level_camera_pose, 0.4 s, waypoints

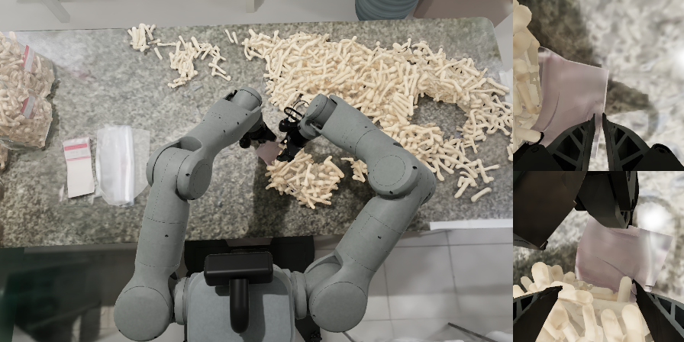R 88 1016 312, -45 87 -18, 28 33 90, 74. L 26 1036 354, 24 97 -8, -84 25 48, 10. Camera 1082, 0 97 23, 100 0 0
R522754328455587482528533590074 L507759339524597492416525548010

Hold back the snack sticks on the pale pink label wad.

R523755328455587481529534590075 L506760339524597492416525548000
